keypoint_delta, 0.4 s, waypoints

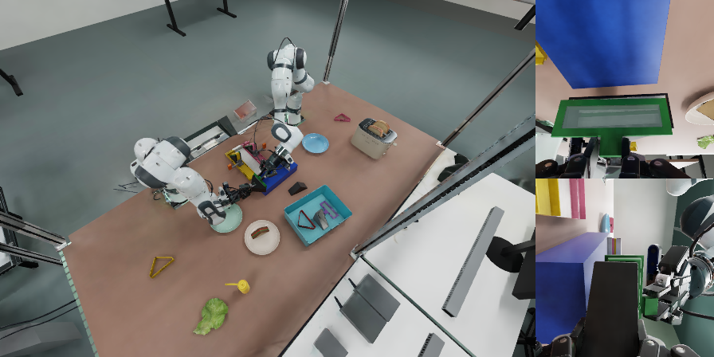R -79 1104 670, 86 0 50, 0 -100 0, 45. L -36 1054 709, -64 60 -49, 61 1 -79, 22. Camera 1204, 0 83 55, 100 0 0

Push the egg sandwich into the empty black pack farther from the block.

R500500500500460500500540500 L498507500497502509521503474
